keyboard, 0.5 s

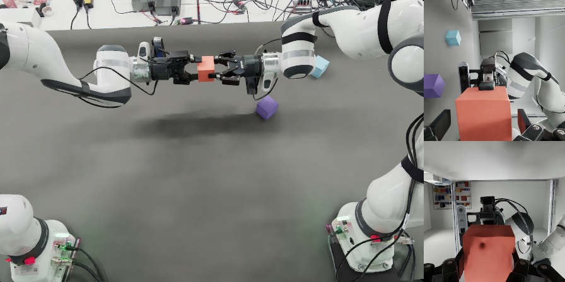R -9 777 666, -100 0 -7, 7 0 -100, 56. L -37 779 668, 100 3 4, 3 -100 -2, 85. Camera 1033, 0 89 45, 100 0 0

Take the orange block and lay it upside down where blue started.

R> x41 L> s1 x70
